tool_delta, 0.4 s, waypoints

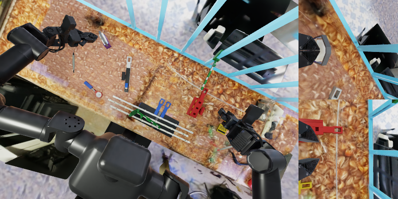R 414 790 -82, 18 93 33, 89 -1 -45, 33. L -315 861 346, 59 76 29, 44 0 -90, 0. Camera 996, 0 100 -2, 100 0 0

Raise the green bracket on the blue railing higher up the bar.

R593365498501555499498 L496500491500500500500
